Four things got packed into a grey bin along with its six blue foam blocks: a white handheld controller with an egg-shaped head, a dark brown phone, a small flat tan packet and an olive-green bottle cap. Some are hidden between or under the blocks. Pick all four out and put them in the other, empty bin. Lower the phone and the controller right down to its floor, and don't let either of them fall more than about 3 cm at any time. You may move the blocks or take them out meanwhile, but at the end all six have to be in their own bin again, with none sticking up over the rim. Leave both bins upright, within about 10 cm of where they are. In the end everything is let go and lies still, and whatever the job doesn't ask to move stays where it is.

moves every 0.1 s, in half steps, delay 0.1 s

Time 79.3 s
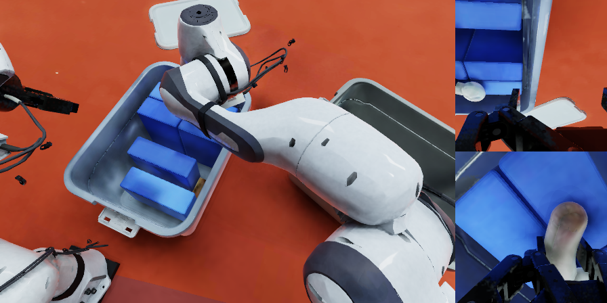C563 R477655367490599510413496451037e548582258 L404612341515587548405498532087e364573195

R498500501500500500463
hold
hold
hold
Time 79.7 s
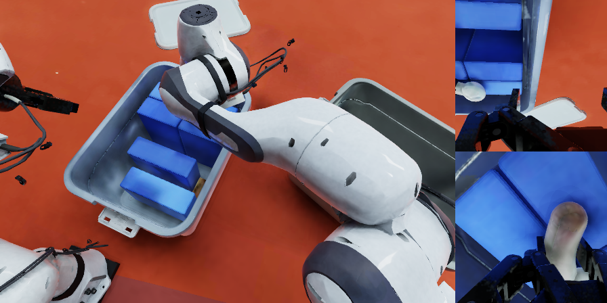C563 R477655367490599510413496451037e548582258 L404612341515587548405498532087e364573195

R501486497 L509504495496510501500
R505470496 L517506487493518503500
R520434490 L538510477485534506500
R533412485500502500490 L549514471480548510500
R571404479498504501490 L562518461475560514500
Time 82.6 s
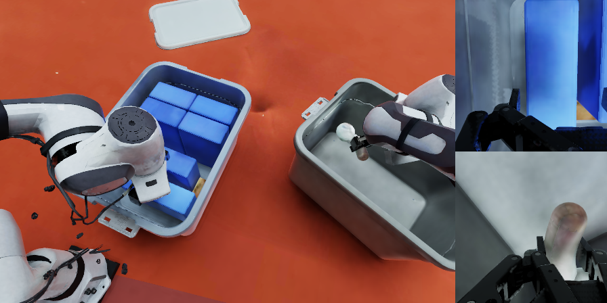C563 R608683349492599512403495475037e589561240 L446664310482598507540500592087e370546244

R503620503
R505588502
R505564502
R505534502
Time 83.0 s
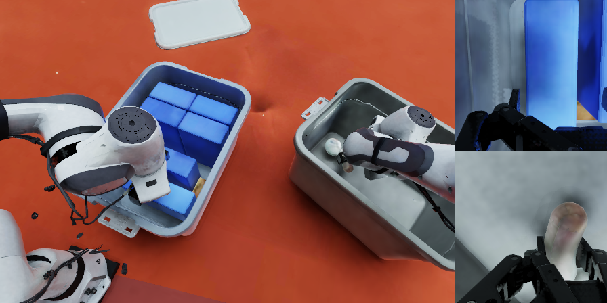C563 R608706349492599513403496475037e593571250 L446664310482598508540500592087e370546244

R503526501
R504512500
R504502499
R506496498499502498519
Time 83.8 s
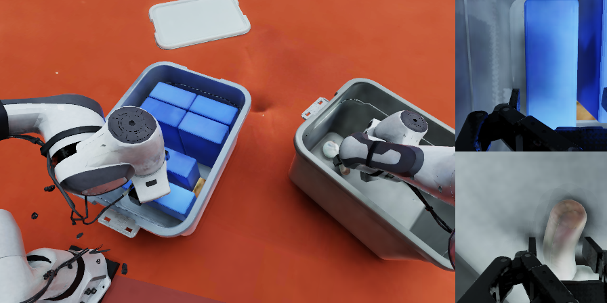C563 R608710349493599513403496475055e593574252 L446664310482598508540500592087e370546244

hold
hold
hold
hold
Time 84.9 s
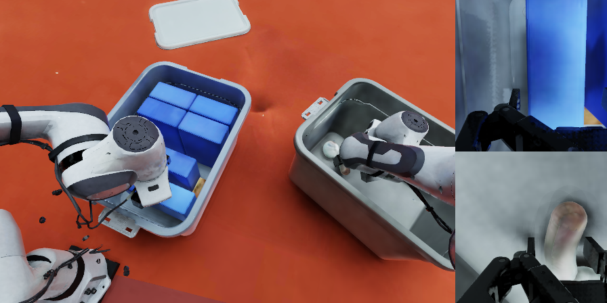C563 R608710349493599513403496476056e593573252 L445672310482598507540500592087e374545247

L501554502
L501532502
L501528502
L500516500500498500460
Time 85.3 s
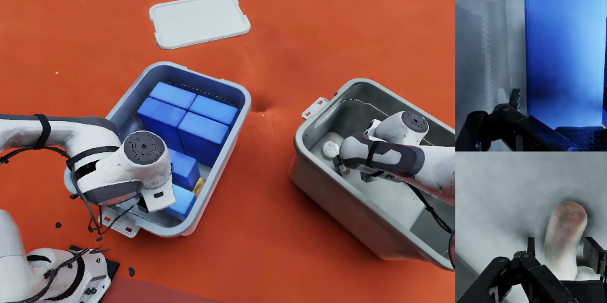C563 R608710349493599513403496476056e593573252 L445682310482598507540500592087e381544251

L501504502500498500460
L501498502500500500460
L498500501500500500460
L498500501500500500460
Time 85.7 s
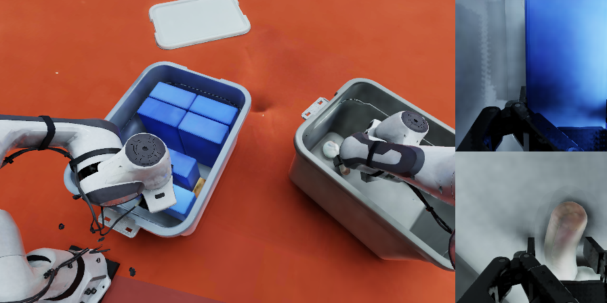C563 R608710349493599513403496476056e593573252 L445684310482598508539500592071e383544252

L498500501500500500460
L500500500500500500460
hold
R500484500 L500484500
R500470500 L500470500
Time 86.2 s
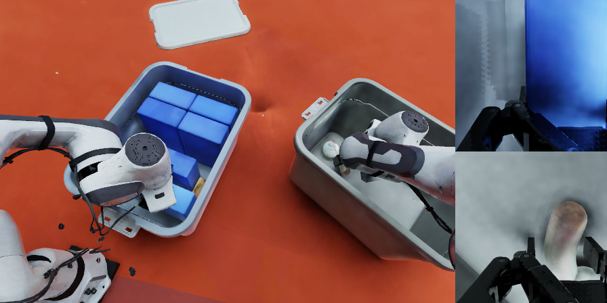C563 R608710349493599513403496476056e593573251 L445683310482598508539500592071e382544252

R499446498 L503430501
R499434498 L504404500
R499408498 L506372500
R499388498 L506358500
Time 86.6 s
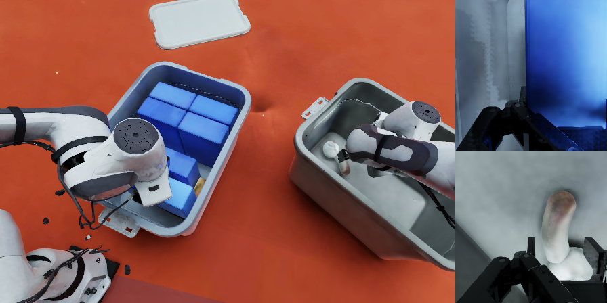C563 R609698349493599513403497476056e591567246 L445669311482598508539499592071e373546246

R499368496 L511352506
R499364496 L515352516
R494362496498498501500 L525364538
R491364493 L532370556
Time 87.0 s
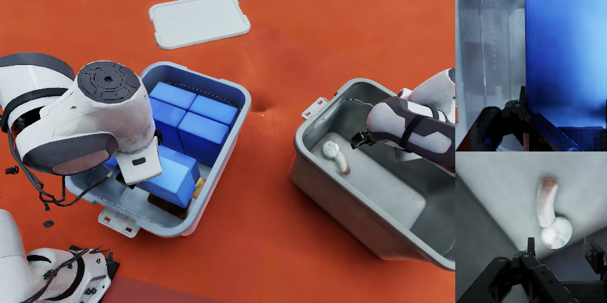C563 R608671349493599513403497476056e586557235 L447639314483598509539499592071e365548241

R475368484496492500500 L542400589
R462374478493488498500 L550422609
R439388468488484496500 L557456626
R427400459486482492500 L559472632
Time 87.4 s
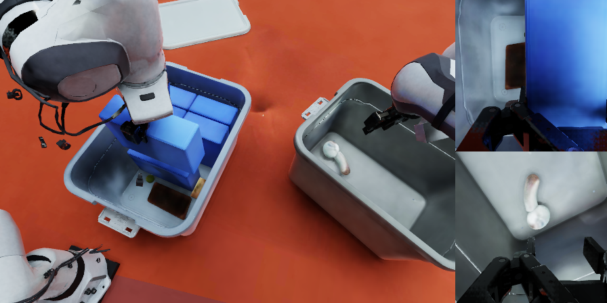C563 R602643345493599509405496469056e581551225 L455620333483598508539499592071e377545249

R411426451485478489500 L559494634
R403442447485474489500 L562504635
R396466446482472487500 L558516625
R395476444482472487500 L555524616
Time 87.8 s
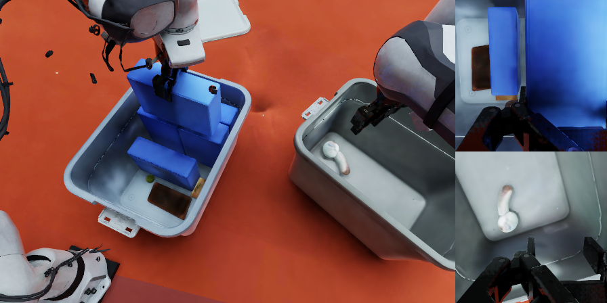C563 R582628335499600497412498453056e574547217 L466620361482598508539500592071e398545266

R405482448486476486500 L539532579
R416484455489478487500 L528534551
R445490468492484490500 L516528520
R462496480493490494500 L510522509
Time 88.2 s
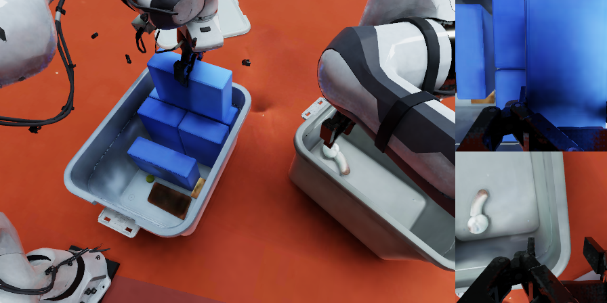C563 R562624324509599488421500438056e569546213 L473627376481598508539500592071e411550277

R490498495 L505514502
L506506500
R504500505 L506498500500500500517
R503500503 L506498498500500500517
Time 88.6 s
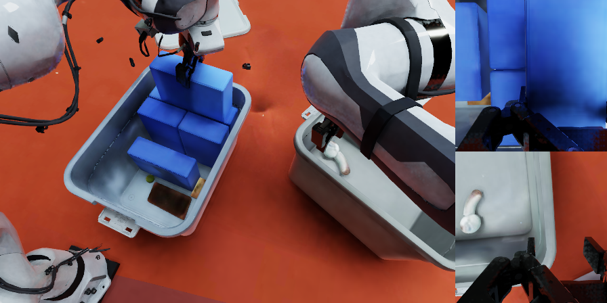C563 R558624322511598486423499436056e568546213 L473629377482598508539500592071e412551278

L506498498500500500517
L504500499500500500511
hold
hold
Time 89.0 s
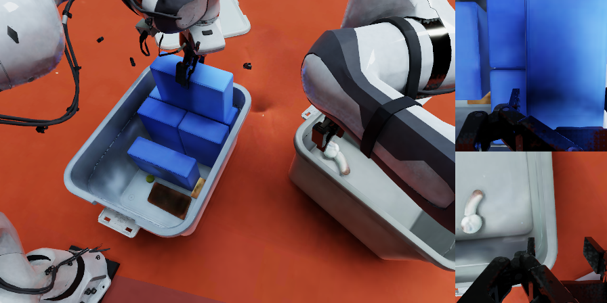C563 R559624322511598486423500436056e568546213 L473629377482598508539500592087e412551278

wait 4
L500486500
L499470498
L493440488499500498500
L487420477
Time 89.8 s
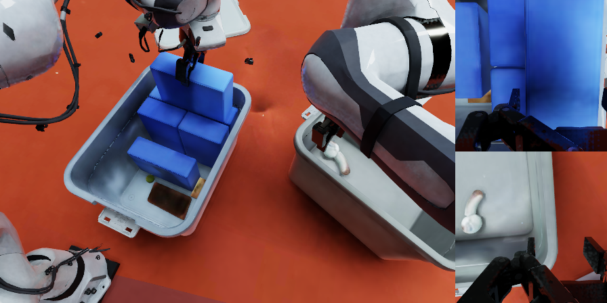C563 R559624322511598486423500436056e568546213 L474625377482598508539500592087e411550277

L459432443499502492500
L438456415498502488500
L420508396499502485500
L421536400501502485500
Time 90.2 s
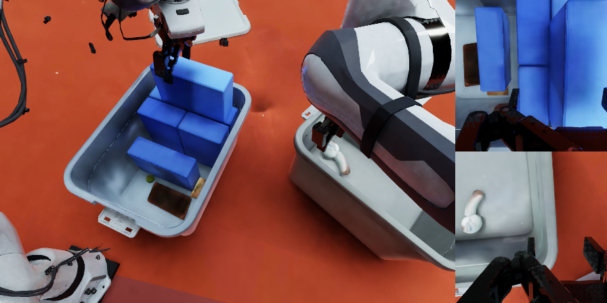C563 R559624322511598486423500436056e568546213 L465613364488599506539499592087e399546267

L429572409501502487500
L434582416501502487500
L444598431502502489500
L455610442502500489500
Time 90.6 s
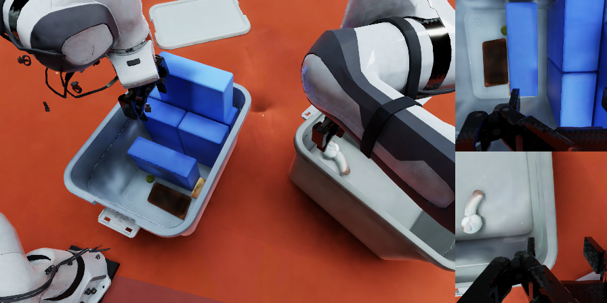C563 R559624322511598486423500436056e568546213 L451626345497600505540496592087e378544251

L469626463502500493500
L477630474502500495500
L488616490
L495606498
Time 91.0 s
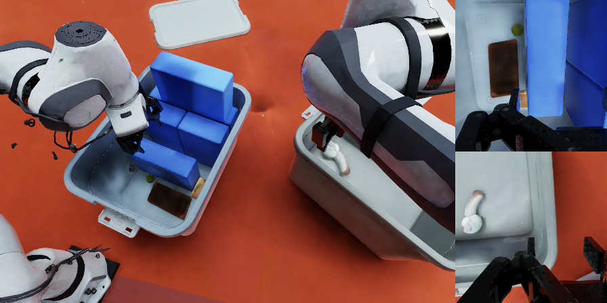C563 R559624322511598486423500436056e568546213 L444651337502600505540494592087e372545247

L500574504
L500554504
L499522503
L498506501
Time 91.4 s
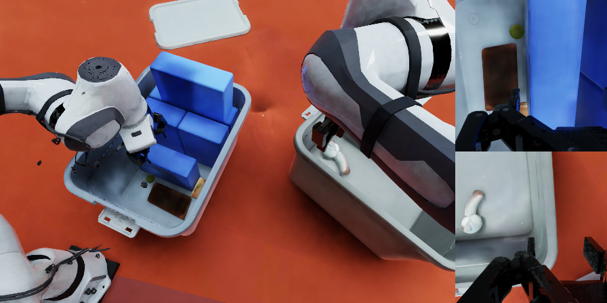C563 R559624322511598486423500436056e568546213 L444665338502600506539494592087e378544251

hold
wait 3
L499516498
L498532501
L500564504501500497500
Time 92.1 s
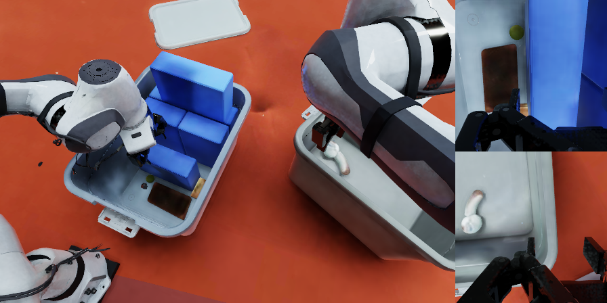C563 R559624322511598486423500436056e568546213 L444667338502600506540494592087e379544253

L502582510
L505576507
L507556506
L506532504
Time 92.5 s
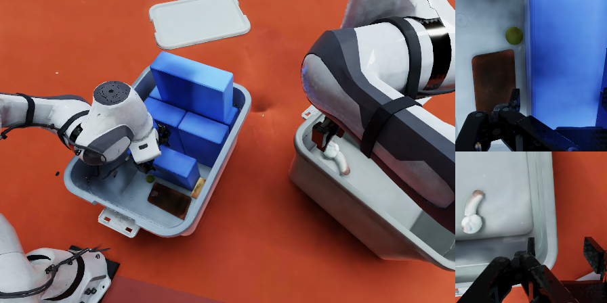C563 R559624322511598486423500436056e568546213 L444682339503600507540493592087e387544261

L501526504
L501516502500500500460
L502506499500500500460
L503500501502498499460
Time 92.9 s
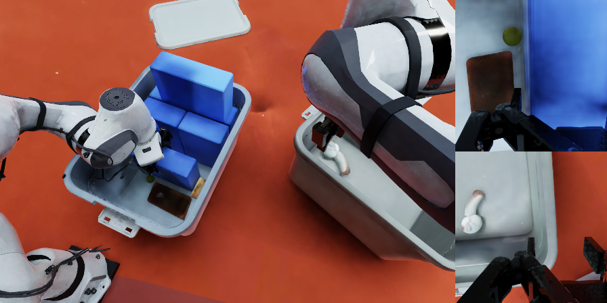C563 R559624322511598486423500436056e568546213 L444686339503600507540493592079e391544264

L500500500499498498460
L500500500500500500460
L500500500500500500460
L500500500500500500460
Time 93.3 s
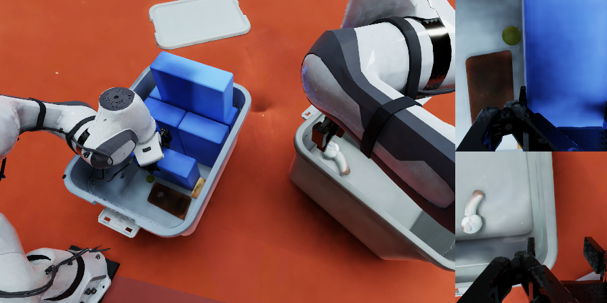C563 R559624322511598486423500436056e568546213 L444686339503600507539493592072e391544264

hold
hold
L500486500
L499472498
L499440496
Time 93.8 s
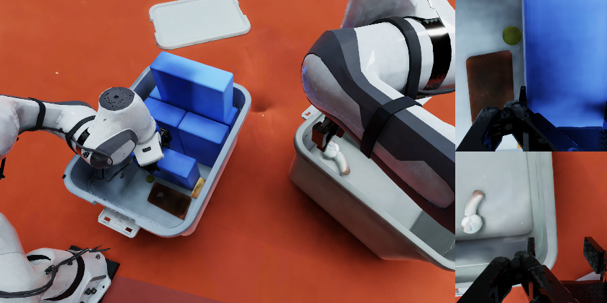C563 R559624322511598486423500436056e568546213 L444685339503600507539493592072e390544262

L497418497
L497388497
L496372495
R482502498499496498500 L495362493
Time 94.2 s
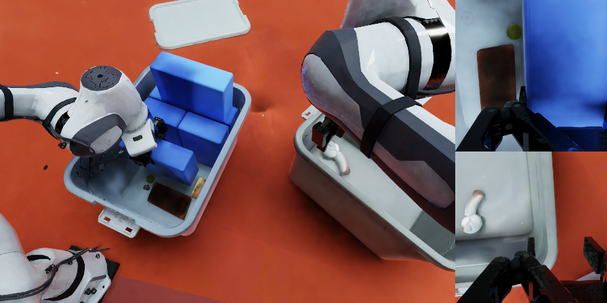C563 R559624322511598486423500436056e568546213 L444667338504600507539492592072e378544252

R463502497499494496500 L493362494
R422506493495486493500 L490364495
R399506493493482492500 L489362498
R375508492491480488500 L473364502
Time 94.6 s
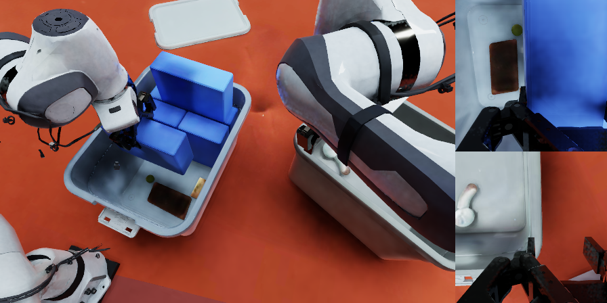C563 R548624321515598485428501430056e566547215 L443638337503600507539492592072e367547242

R369506492493478488500 L459370509498498501490
R364508492493478488500 L428390523496496501490
R365508494492478486500 L410406534496494501490
R366516496492478486500 L389438546496494501490
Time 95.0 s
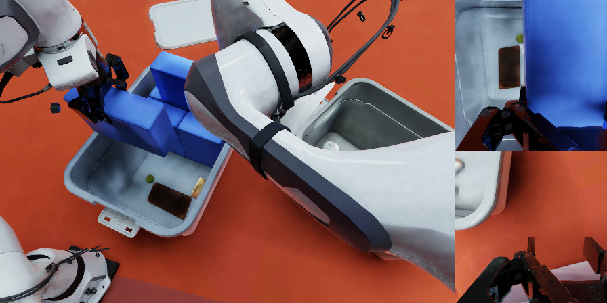C563 R520626318526595484441502419056e560552225 L432613340503600506536493593071e363549237

R364524496494476485500 L382460549496494501490
R375550496495478487532 L376488551494494502490
R382568500495480487532 L378498555496494501490
R406600506496484491529 L378506557497494503490
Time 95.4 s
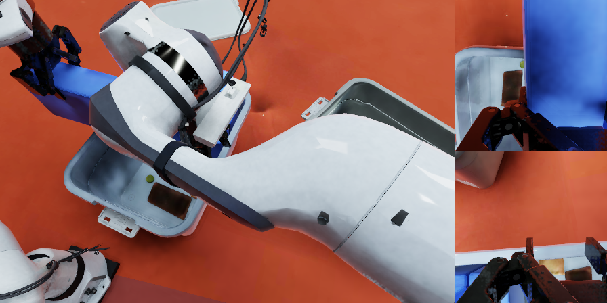C563 R493634316538591486457504410063e548563240 L407607350502600503531497595071e362550237

R424616510499488492520 L376508558497494503490
R454632509499492496511 L391508552496494501490
R470638511499496498500 L405506549496494501490
R489646515 L434502536
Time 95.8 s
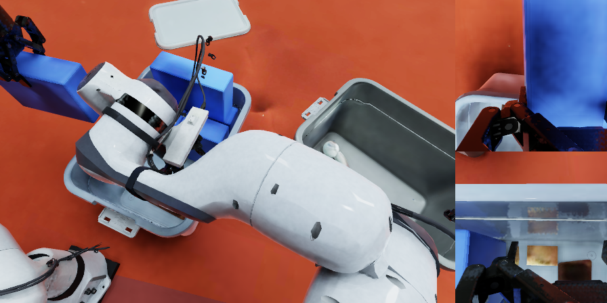C563 R479659317544589487464504407088e537577249 L382609361501600500526499597071e364548242

R495646515 L454500524
R495634510 L480498510
R497620510 L491498505
R497584508 L500496504
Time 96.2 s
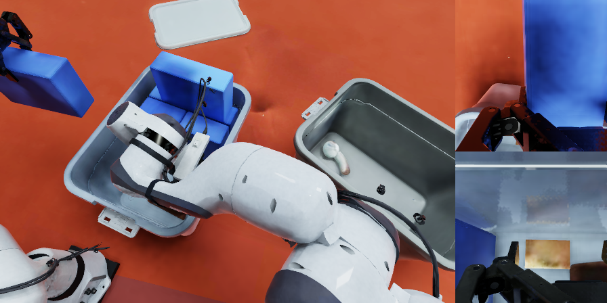C563 R478688319544589487464504407088e534587254 L374610364500600500525500597071e365547245

R498558507 L501496504
R497522503
R496506501
hold
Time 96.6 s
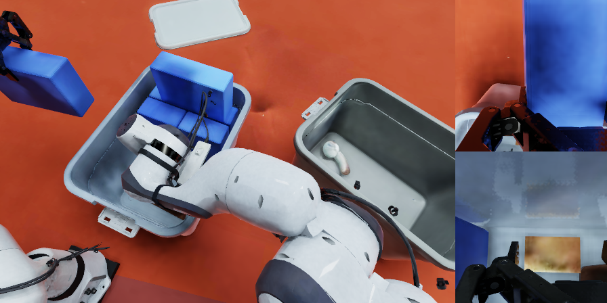C563 R478698320544589487464504407088e533592256 L375609365500600500525500597071e365547245

hold
hold
hold
R498524501
R497542503
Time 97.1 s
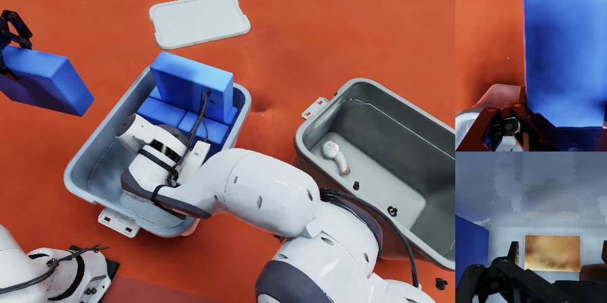C563 R478698320544589487464504407088e532593256 L375609365500600500526500597071e365547245

R496564506
R497564508
R498548505
R498534505
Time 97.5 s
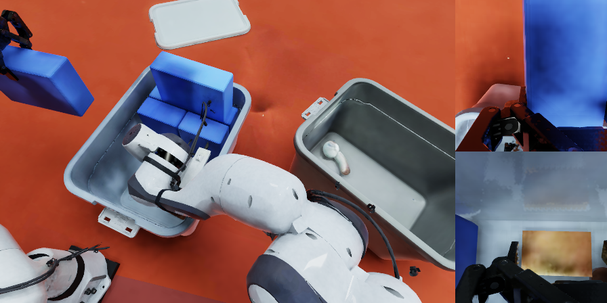C563 R477710320544589487464504407088e530599258 L375609365500600500526500597071e365547245

R498512505502500499460
R499502503502500499460
R498498501500500500460
R500500500500500500460
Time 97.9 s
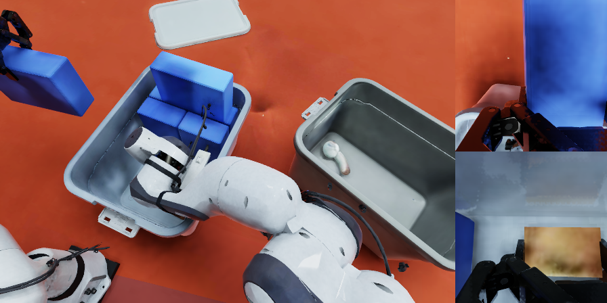C563 R477713321544589488464505407076e529601258 L375609365500600500526500597071e365547245

R500502500500500500460
R500500500500500500460
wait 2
R500486500
R499472498
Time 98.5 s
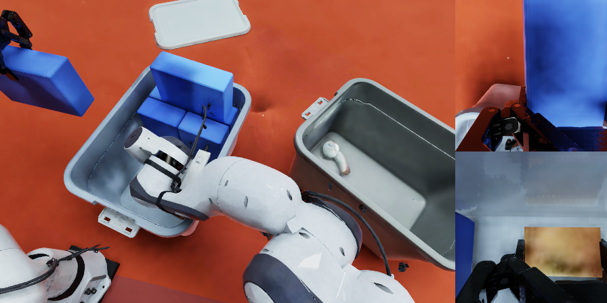C563 R477713321544589488464505407075e530600258 L375609365500600500526500597071e365547245

R502436493
R502412489
R503380486
R503366486
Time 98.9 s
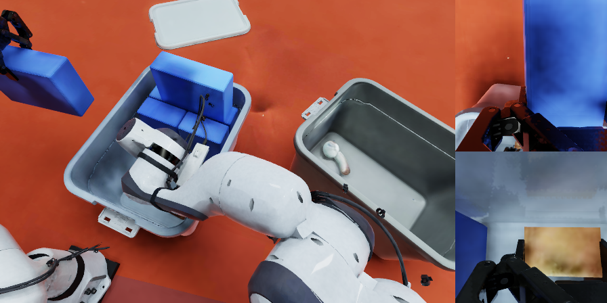C563 R477698321544589488464506407075e531593256 L375609365500600500526500597071e365547245

R503360486
R503362486
R508364486498502501490
R510362488
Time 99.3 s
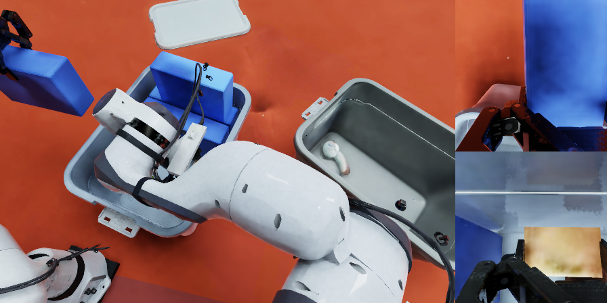C563 R477669318544589488464506407075e534580250 L375609365500600500526500597071e365547245

R528366489497510499490
R543370490497516499490
R571392494498524501490
R587406497498528501490
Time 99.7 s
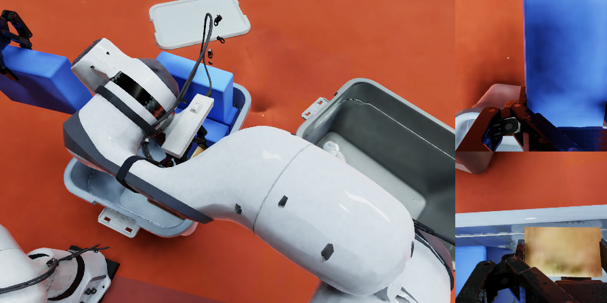C563 R484641317543589484456505410075e538572245 L375609365500600500526500597071e365547245

R609438499498536501490
R614460502500540500490
R620488501500542500490
R620496501500540500490
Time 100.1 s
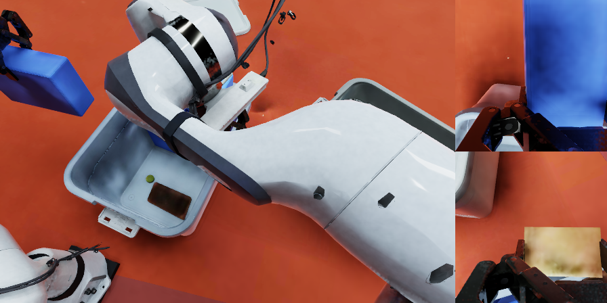C563 R507628317537589473433505426075e549563241 L375609365500600500526500597071e365547245

R621504503498540501490
R620504506501542502490
R618504506501542502490
R619504504500542500490
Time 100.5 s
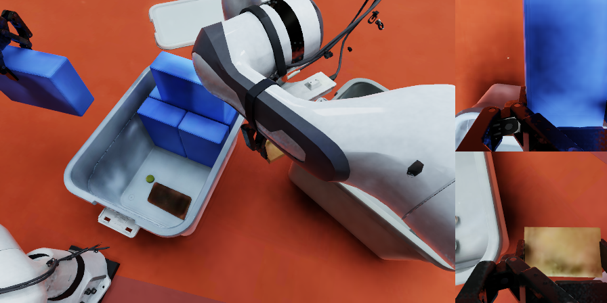C563 R533628319527589463414505450075e560558237 L375609365500600500526500597071e365547245

R619504504500542500490
R618504506501542502490
R617508505501542502490
R617512505500540500490
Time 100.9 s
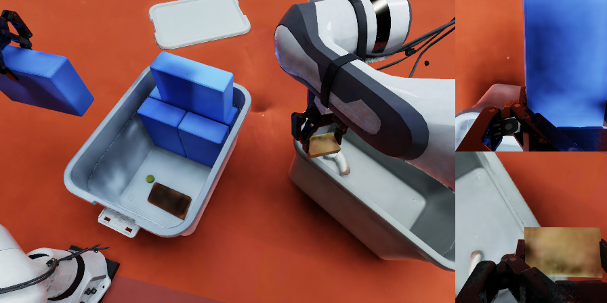C563 R559629321514589456402505479075e568556235 L375609365500600500526500597071e365547245

R612534507500538500490
R606550509500538500490
R593584507499534503490
R582602507501528502490
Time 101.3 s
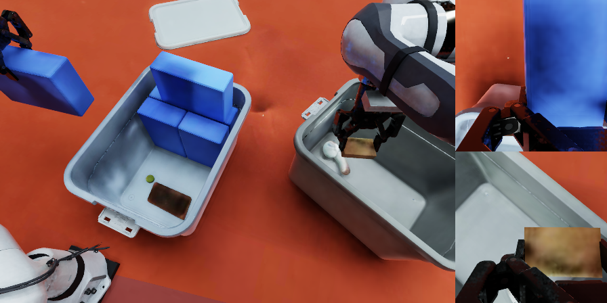C563 R583637322501589454400505508075e575557237 L375609365500600500526500597071e365547245

R553624505500520500490
R536630504500512500490
R513638501
R509640501
